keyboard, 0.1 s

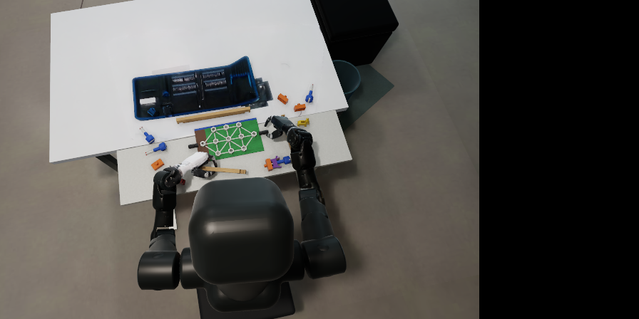R 106 1120 498, -68 74 -5, -11 -3 99, 36, tips -33 85 168, -36 142 179, -33 94 115, -52 95 113, -70 99 108. L -107 1113 326, 77 60 -22, 31 -5 95, 15, tips 4 93 163, 5 134 174, 14 99 112, 32 102 111, 50 107 111. Camera 1151, -1 95 31, 100 1 0

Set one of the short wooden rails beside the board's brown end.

R> z5 L> a23 w6 k3 e3 j2 x15
